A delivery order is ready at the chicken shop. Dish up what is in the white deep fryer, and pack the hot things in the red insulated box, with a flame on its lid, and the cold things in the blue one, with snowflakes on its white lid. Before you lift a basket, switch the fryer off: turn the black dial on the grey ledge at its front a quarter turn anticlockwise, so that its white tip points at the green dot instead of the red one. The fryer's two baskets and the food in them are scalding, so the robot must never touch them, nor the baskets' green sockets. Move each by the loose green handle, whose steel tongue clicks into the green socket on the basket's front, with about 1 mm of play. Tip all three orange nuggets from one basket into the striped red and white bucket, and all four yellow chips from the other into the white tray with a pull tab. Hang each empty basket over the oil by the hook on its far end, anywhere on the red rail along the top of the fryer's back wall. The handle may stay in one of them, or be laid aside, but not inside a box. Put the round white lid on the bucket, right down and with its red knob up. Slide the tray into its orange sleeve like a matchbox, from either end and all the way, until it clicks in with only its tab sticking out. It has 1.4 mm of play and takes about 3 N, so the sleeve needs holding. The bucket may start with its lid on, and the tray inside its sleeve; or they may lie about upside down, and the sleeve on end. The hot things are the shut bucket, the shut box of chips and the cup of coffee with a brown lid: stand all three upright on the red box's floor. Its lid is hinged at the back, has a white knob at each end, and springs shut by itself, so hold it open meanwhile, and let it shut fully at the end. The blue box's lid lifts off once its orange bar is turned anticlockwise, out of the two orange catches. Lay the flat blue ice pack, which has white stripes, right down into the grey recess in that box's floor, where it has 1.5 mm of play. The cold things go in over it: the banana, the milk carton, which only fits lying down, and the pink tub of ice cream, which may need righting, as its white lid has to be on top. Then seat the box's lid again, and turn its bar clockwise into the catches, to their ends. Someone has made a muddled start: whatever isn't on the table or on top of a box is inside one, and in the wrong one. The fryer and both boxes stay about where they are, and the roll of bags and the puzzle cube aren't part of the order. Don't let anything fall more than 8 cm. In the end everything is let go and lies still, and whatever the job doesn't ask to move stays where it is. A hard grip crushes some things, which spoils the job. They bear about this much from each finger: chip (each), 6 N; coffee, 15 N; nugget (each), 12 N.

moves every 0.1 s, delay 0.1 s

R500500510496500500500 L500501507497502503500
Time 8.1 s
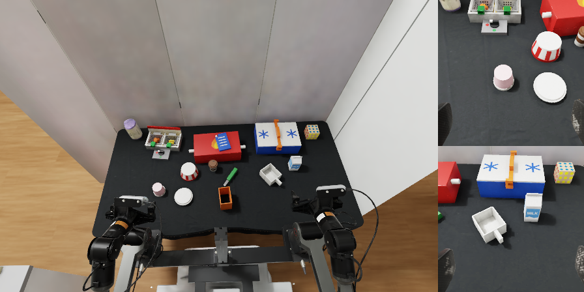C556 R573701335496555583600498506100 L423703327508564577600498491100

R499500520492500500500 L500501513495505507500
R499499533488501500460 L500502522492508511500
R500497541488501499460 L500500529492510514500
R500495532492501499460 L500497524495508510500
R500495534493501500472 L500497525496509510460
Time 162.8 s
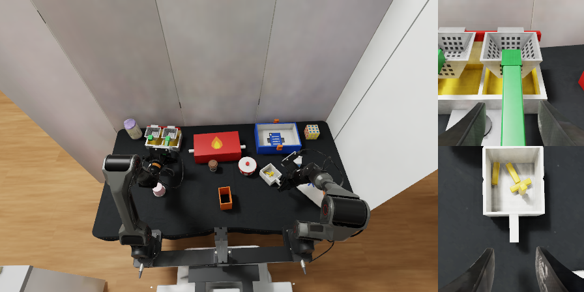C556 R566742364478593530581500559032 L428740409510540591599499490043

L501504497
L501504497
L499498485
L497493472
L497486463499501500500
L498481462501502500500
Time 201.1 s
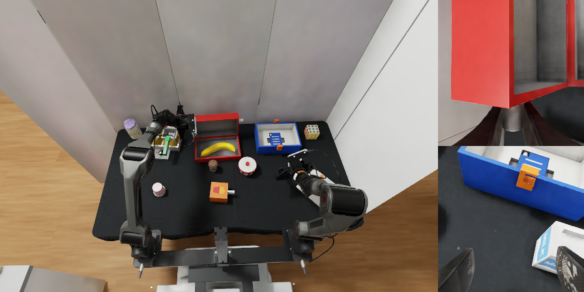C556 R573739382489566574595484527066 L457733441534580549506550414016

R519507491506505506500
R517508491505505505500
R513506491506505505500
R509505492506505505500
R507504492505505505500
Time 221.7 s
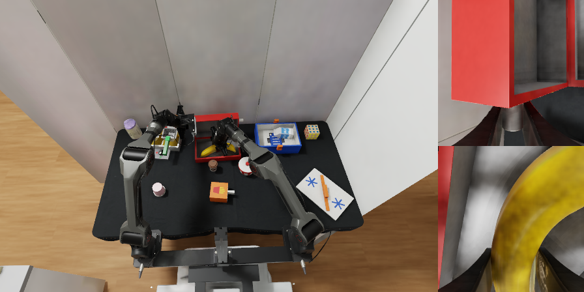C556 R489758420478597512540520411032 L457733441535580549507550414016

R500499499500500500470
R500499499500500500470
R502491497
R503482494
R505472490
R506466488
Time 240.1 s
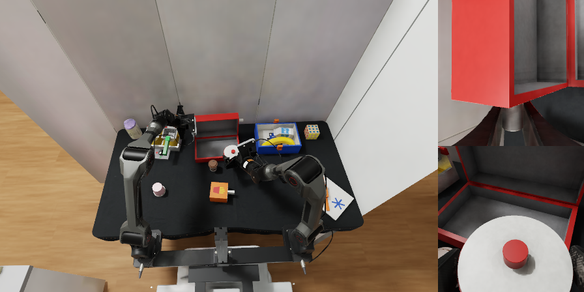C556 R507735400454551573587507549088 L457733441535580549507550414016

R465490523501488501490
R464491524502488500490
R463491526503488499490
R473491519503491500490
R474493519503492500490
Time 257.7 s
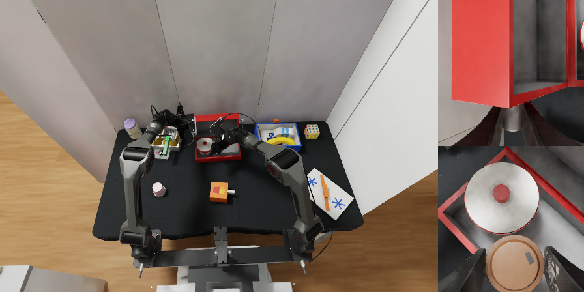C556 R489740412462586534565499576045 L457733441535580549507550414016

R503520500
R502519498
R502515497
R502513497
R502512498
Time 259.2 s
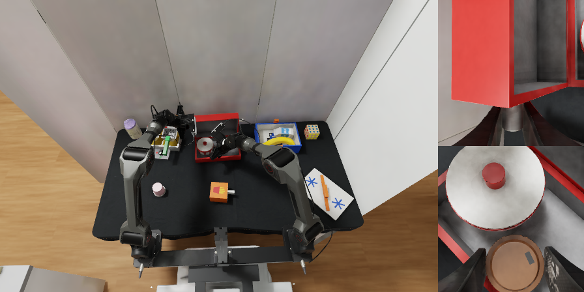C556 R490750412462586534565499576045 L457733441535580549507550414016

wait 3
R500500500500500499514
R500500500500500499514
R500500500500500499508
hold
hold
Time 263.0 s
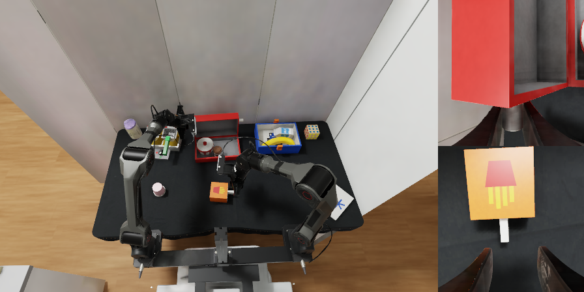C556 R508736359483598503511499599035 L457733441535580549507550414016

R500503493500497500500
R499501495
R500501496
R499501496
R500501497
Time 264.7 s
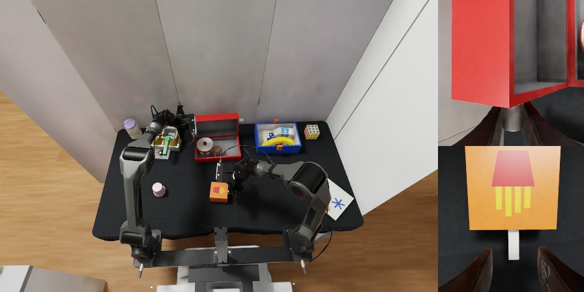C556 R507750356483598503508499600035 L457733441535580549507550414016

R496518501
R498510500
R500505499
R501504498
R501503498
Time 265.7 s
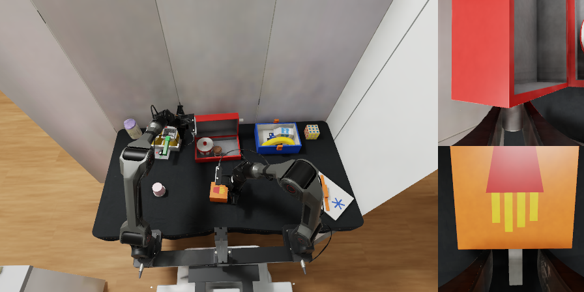C556 R506755356483598502508499600027 L457733441535580549507550414016

R500500500499500500481
R500499501500500500491
R501499501500500500491
R501500501500500499491
R501486502500501499491
R500473502500502500491
R502465512499509499491
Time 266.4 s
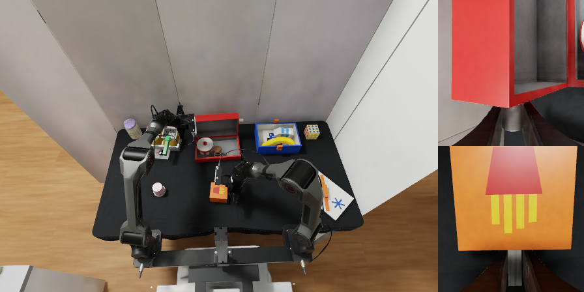C556 R506754356483599501508501600010 L457733441535580549507550414016

R502461522500516499491
R503464530501522499491
R505469534501524499491
R506474534501525499491
R506477534502525499491
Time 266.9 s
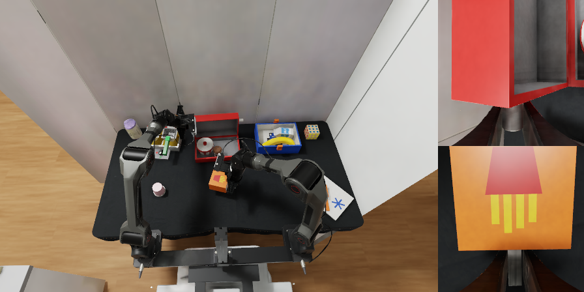C556 R506742364487599502530502595010 L457733441535580549507550414016

R506481534502525499491
R507484534501525498491
R507485534501525499491
R507486534502525499491
R507487534503525499491
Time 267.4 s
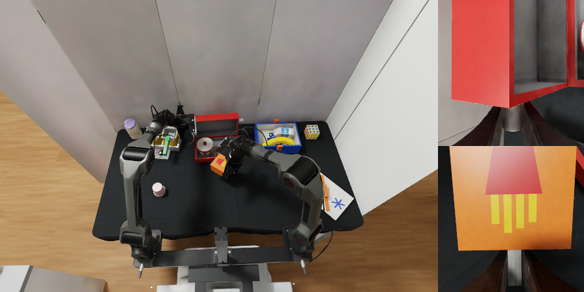C556 R508736378491599506563501577010 L457733441535580549507550414016

R506488535503525499491
R506490535503525500491
R507491535503525500491
R506493534504525500491
R506494534504525501491
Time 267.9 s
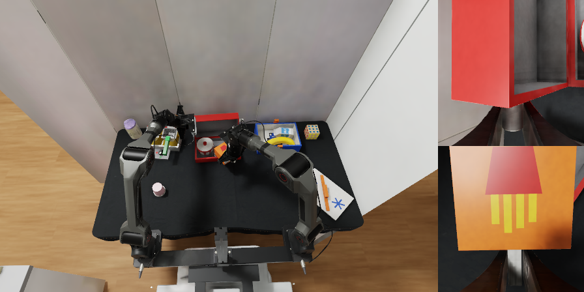C556 R509734390495599510584498555010 L457733441535580549507550414016

R505496533504524501491
R505498533504524501491
R504499528504520501491
R503500524504517501491
R502500520503513501491
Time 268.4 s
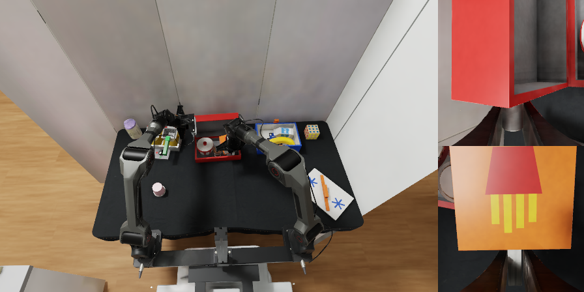C556 R509736401499599514597498525010 L457733441535580549507550414016

R501500519503512501491
R500501517503510501491
R500502516503509501491
R501499512503506501491
R501499511503505501491
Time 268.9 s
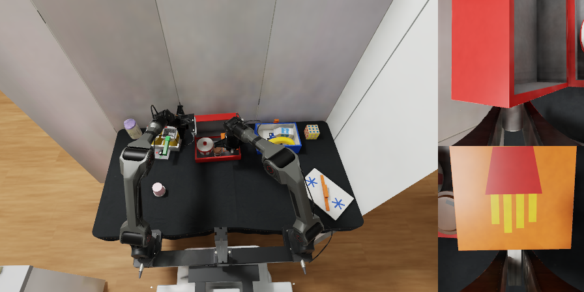C556 R508740406500599514599498514010 L457733441535580549507550414016

R500499511504504501491
R499499511504504501491
R498499511504504501491
R497499512504503502491
R496499512505503502491
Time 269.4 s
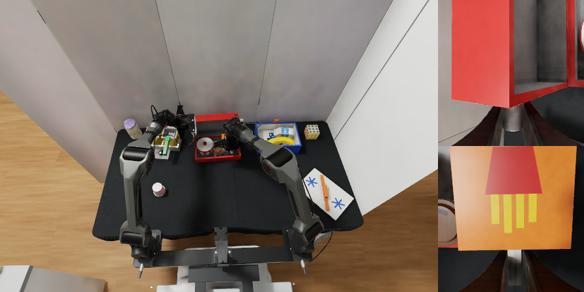C556 R508743406501599513600498509010 L457733441535580549507550414016

R497497511505502502491
R498495510505502502491
R499493509504501501491
R499492508504501501491
R500492508504501501491
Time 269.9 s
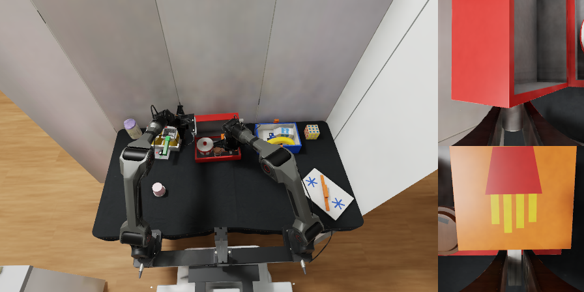C556 R507745408500599514600499508010 L457733441535580549507550414016

R500492507504501501491
R500492507503501501491
R500493505503501501491
R500494504
R500496502
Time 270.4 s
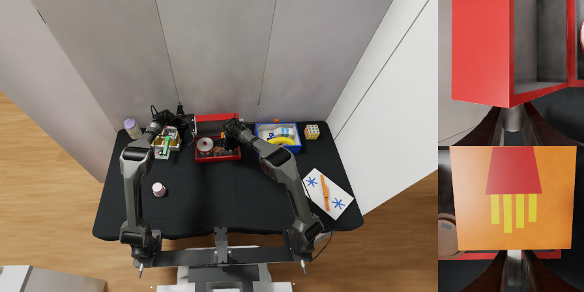C556 R507743409499599517600499507010 L457733441535580549507550414016

hold
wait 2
R501505500
R502511500500500501491
R502517500
R502520500
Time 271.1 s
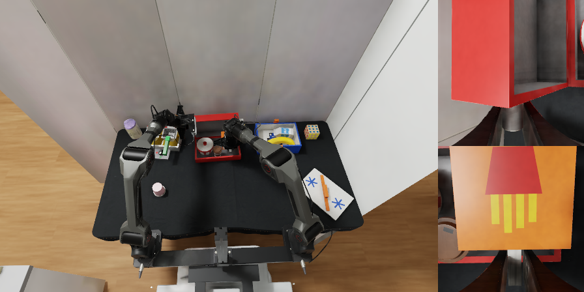C556 R507744410499598518600500507010 L457733441535580549507550414016

R500517499
R500517499
R500517499
R501515498
R501515498
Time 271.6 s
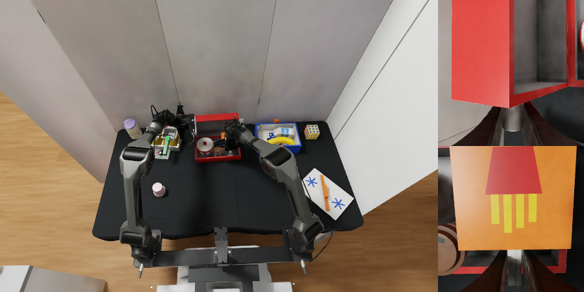C556 R507748411497598519600501507010 L457733441535580549507550414016

R501515498
R501517498
R502518497
R502515497
R502511497
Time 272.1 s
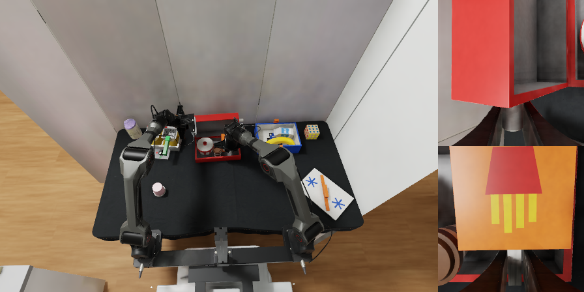C556 R507751411497598519600501507010 L457733441535580549507550414016

R501509497
R501508497
R501508497
R501508497
R501507497
R501505498
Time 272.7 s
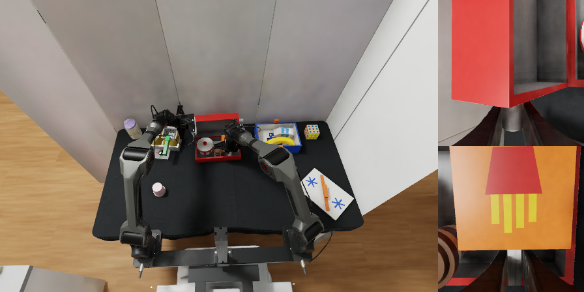C556 R507753411498598518600501507010 L457733441535580549507550414016

R501502499
hold
hold
R500501499500500500515
R500501499500500500515
R500501499500500500511
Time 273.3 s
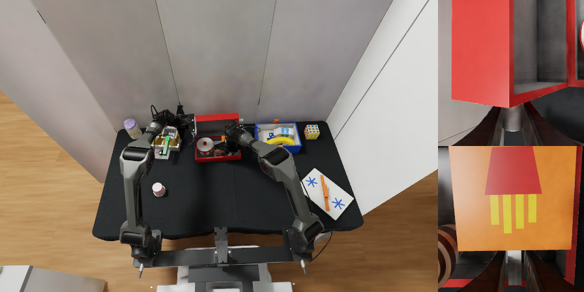C556 R507753411498598518600501507022 L457733441535580549507550414016

hold
hold
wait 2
R500486497
R501472494
R503461491499500501500
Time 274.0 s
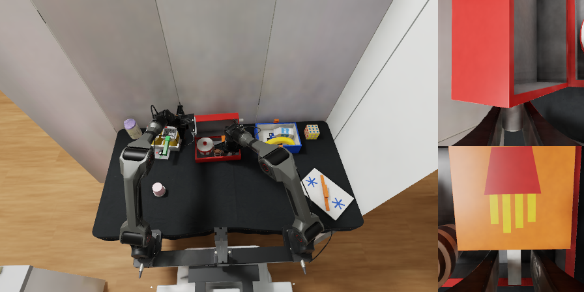C556 R507752411498598518600501507023 L457733441535580549507550414016

R505457488497500502500
R511461483493500508500
R515465479490500514500
R520473478488501519540
R521480478487502521540
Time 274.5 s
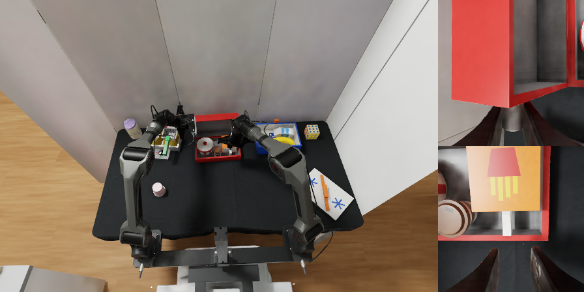C556 R512736406489599513599511505031 L457733441535580549507550414016

R520486477487502522540
R518488476488502522523
R517490477490503523510
R516490477491504523500
R516491479492505523500
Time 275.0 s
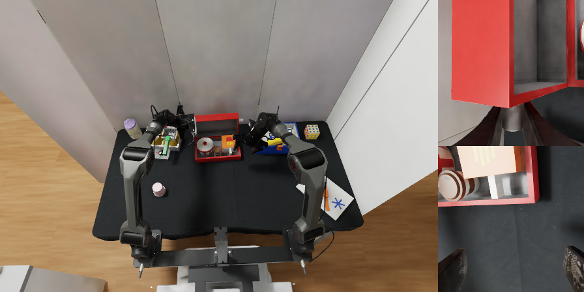C556 R523730397458591498591542493080 L457733441535580549507550414016

R515491480493505523500
R513491480494506524500
R512491480494506524500
R510492481495507524500
R509493483496507523500
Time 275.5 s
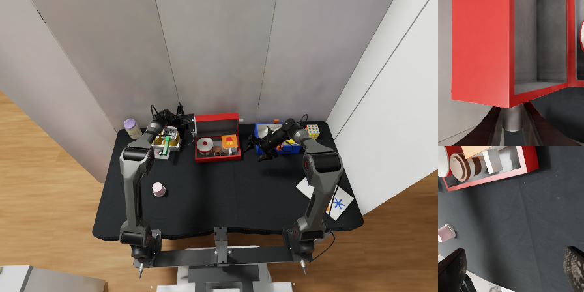C556 R530729390435576496575563479080 L457733441535580549507550414016

R504493488498505517500
R502493489499505516500
R501494490500505516500
R500495490499505516500
R499494494500503512500
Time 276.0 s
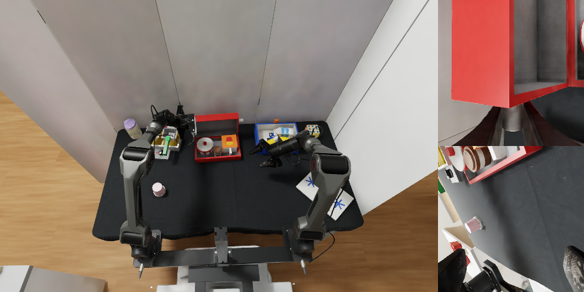C556 R534728385420560500557576469080 L457733441535580549507550414016

R496495495500503510500
R494498495500503510500
R492499494500503511500
R492500495500504512500
R494499497500503509500
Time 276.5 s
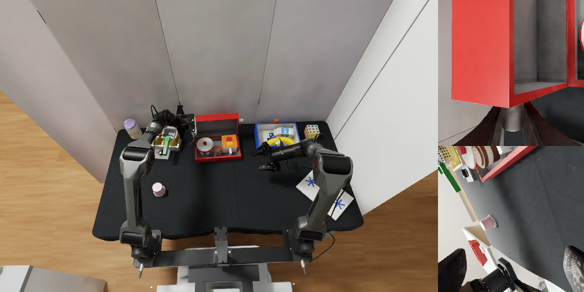C556 R533729382414551504547581465080 L457733441535580549507550414016

R496498498500501507500
R497497500500500505500
R498497500500499504500
R497497499500499504500
R497497499500500504500
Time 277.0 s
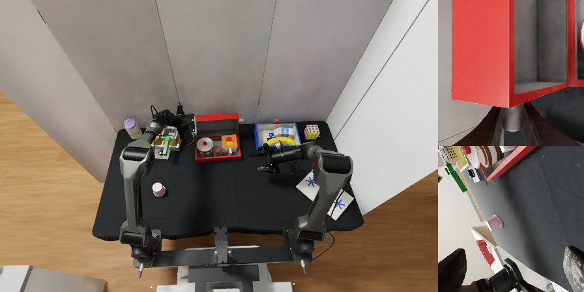C556 R532729382412548506543583464080 L457733441535580549507550414016

R498497500
hold
hold
hold
hold
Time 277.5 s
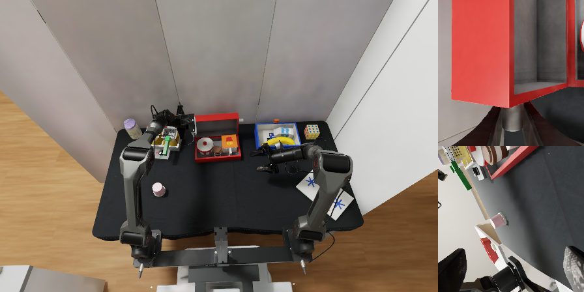C556 R531728382411545506540584464080 L457733441535580549507550414016

hold
L502498491498500500490
L503496482496501500490
L503499471493501500490
L501500464492501500490
L502506461491501500490
L502510460491501500490
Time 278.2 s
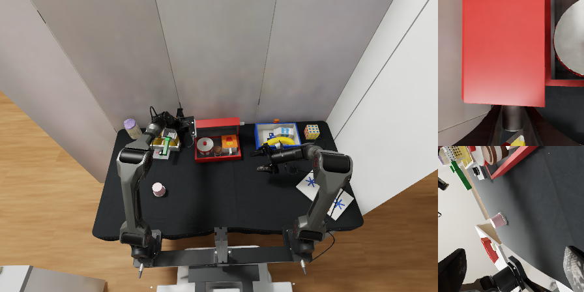C556 R531728381411545506540584464080 L457732431535583543507544410016

L501516463491501500490
L501520464492501500490
L501524469492501500490
L501524475494501500490
L500515488
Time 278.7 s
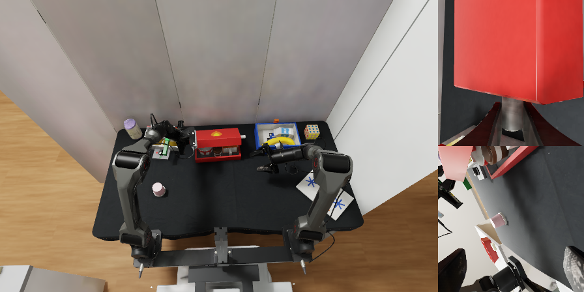C556 R531728381411545506540584464080 L458739417536588532507531405016

L500511493500501500490
L501509495500501500490
L501508495499501500490
L501508496
L501508497499501500490
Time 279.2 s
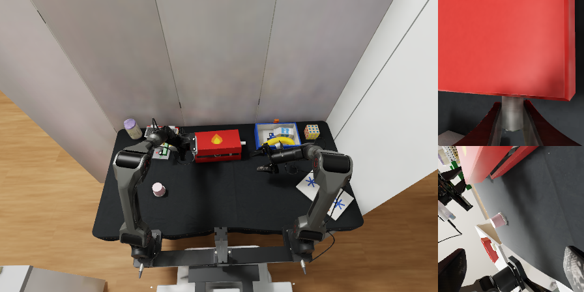C556 R531728381411545506540584464080 L459745413536589529507528404016

L500508497
L500506498
L500505498500501500490
L501506498499501500490
L501506498
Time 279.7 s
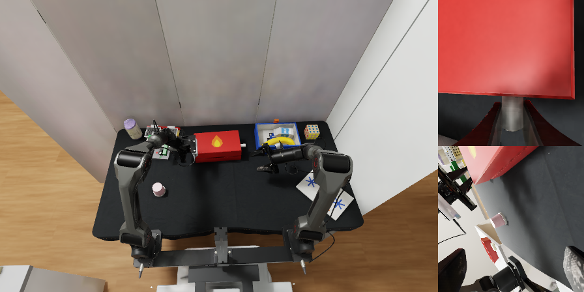C556 R531728381411545506540584464080 L459748412536589527507526404016

L501504499
hold
hold
hold
L500500500500501500523
L500500500500501500523
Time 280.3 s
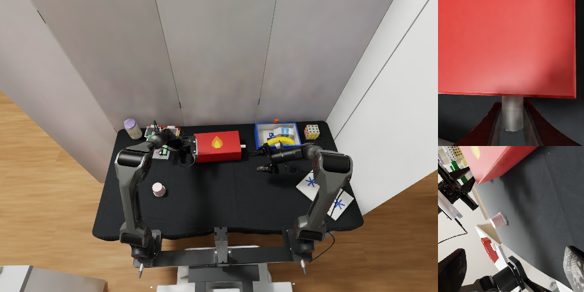C556 R531728381411545506540584464080 L459749411536589526507525404018

L500500500500501501517
hold
hold
hold
hold
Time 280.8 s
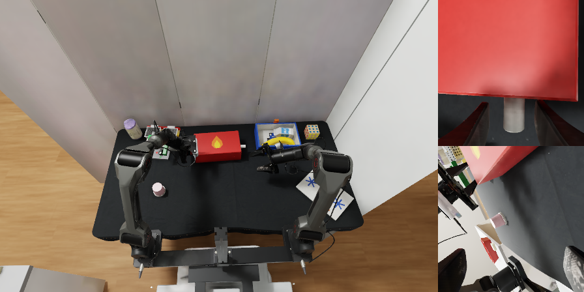C556 R531728381411545506540584464080 L459749411537589527509525404037

L494488495
L489475490
L484465483500502503500
L481462475499503505500
L480471466498505511535
